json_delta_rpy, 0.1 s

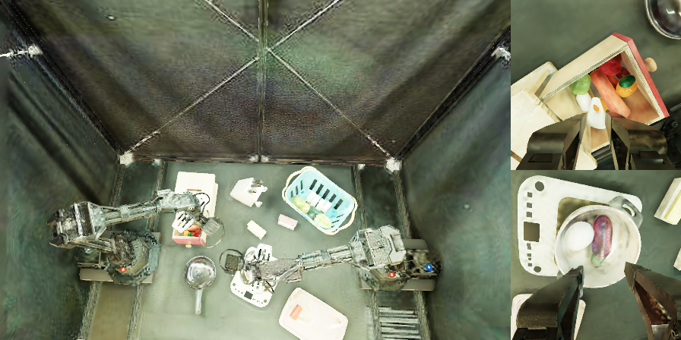R -46 -7 141, 17 8 -98, 97 -20 15, 42. L 128 250 119, 3 15 -99, -83 55 5, 20. Camera -210 6 1259, 43 1 -90, 3 -100 0

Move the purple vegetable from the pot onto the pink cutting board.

{"right": {"position": {"x": 0.2, "y": 0.3, "z": -2.4}, "rotation": {"roll": 0.3, "pitch": 0.1, "yaw": -1.5}, "grip": 0.68}, "left": {"grip": 0.31}}
